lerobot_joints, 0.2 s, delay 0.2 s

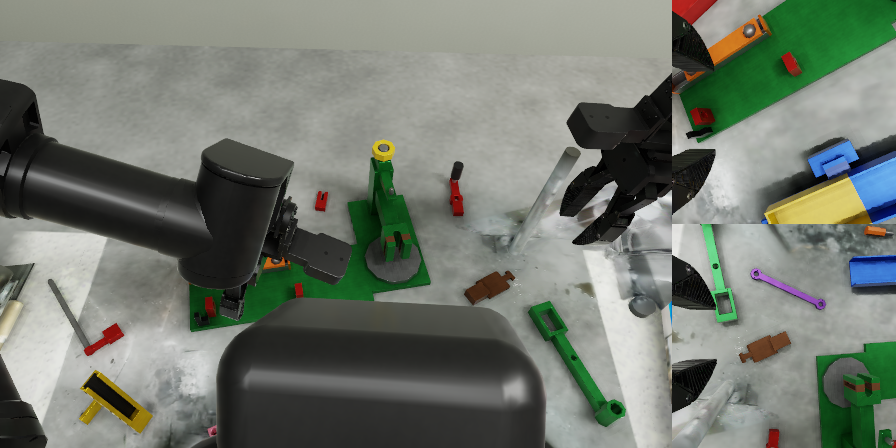R joints -91 -72 84 -106 -15 25 86, 441 -311 211, -4 25 -97, 99 16 0, 44. L joints -108 38 -112 -136 32 82 -50, 370 171 125, 11 18 -98, -97 24 -6, 71. Camera -20 18 833, 59 2 -81, 4 -100 0
{"right_j1.pos": -91.2, "right_j2.pos": -71.7, "right_j3.pos": 83.6, "right_j4.pos": -106.3, "right_j5.pos": -14.9, "right_j6.pos": 25.4, "right_j7.pos": 86.1, "right_grip.pos": 42, "left_j1.pos": -108.4, "left_j2.pos": 38.0, "left_j3.pos": -111.9, "left_j4.pos": -135.8, "left_j5.pos": 32.0, "left_j6.pos": 81.8, "left_j7.pos": -50.3, "left_grip.pos": 67}

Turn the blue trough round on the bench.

{"right_j1.pos": -91.2, "right_j2.pos": -71.7, "right_j3.pos": 83.6, "right_j4.pos": -106.3, "right_j5.pos": -14.9, "right_j6.pos": 25.4, "right_j7.pos": 86.1, "right_grip.pos": 43, "left_j1.pos": -105.7, "left_j2.pos": 28.1, "left_j3.pos": -101.0, "left_j4.pos": -123.1, "left_j5.pos": 93.3, "left_j6.pos": 88.8, "left_j7.pos": 4.5, "left_grip.pos": 69}
